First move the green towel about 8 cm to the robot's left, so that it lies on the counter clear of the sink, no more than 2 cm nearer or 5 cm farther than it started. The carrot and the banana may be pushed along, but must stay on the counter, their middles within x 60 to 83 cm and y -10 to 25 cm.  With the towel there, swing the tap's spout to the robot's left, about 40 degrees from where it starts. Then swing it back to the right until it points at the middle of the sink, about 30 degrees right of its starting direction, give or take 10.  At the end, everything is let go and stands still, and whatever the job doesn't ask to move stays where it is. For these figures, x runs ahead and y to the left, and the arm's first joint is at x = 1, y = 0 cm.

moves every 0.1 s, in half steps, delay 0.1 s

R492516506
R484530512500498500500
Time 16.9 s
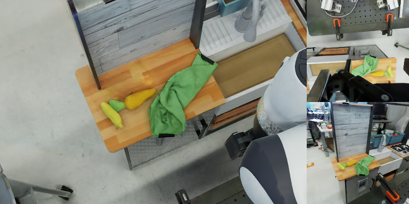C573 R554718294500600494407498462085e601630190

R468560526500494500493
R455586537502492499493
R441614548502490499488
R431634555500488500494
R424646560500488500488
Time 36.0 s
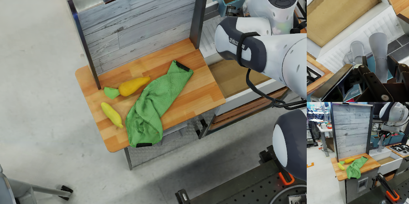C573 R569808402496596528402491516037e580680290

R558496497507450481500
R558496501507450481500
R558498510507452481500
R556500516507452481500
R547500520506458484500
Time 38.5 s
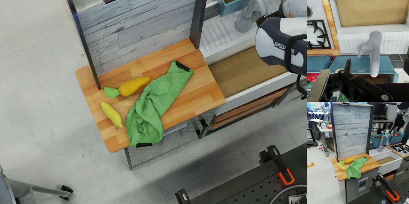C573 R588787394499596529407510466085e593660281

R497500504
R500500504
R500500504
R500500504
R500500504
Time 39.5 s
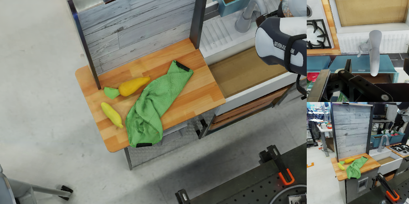C573 R588787394499595530406509467085e593660281

hold
hold
hold
hold
hold
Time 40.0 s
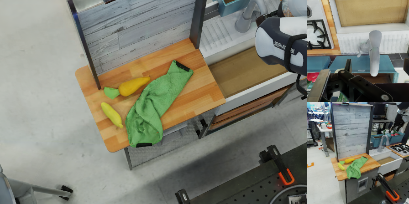C573 R588787394499596529406509467085e593660281

done
